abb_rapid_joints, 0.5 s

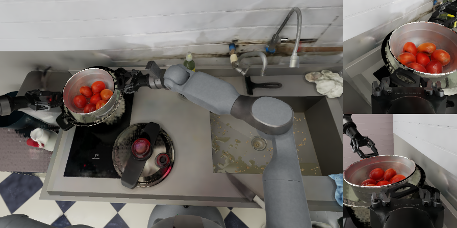R joints -156 -88 104 57 90 -7 -23, 622 305 200, 22 90 -37, 97 -24 0, 69. L joints 117 19 -51 -46 -77 -1 75, 546 577 191, 52 -54 -67, -72 -69 0, 70. Camera 139 6 899, 42 8 -91, 3 -100 -7
T_ROB_R: MoveAbsJ [-156.2,-88.3,103.7,56.8,89.8,-7.3,-23.4], vmax, fine, tool0;
T_ROB_R: g_MoveTo 69.1;
T_ROB_L: MoveAbsJ [116.6,18.7,-51.4,-46.1,-77.4,-0.8,74.8], vmax, fine, tool0;
T_ROB_L: g_MoveTo 69.6;

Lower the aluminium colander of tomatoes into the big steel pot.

T_ROB_R: MoveAbsJ [-157.6,-88.7,102.5,56.6,89.2,-6.1,-22.5], vmax, fine, tool0;
T_ROB_R: g_MoveTo 86.0;
T_ROB_L: MoveAbsJ [120.1,18.9,-52.2,-45.2,-79.0,-2.9,74.2], vmax, fine, tool0;
T_ROB_L: g_MoveTo 86.2;
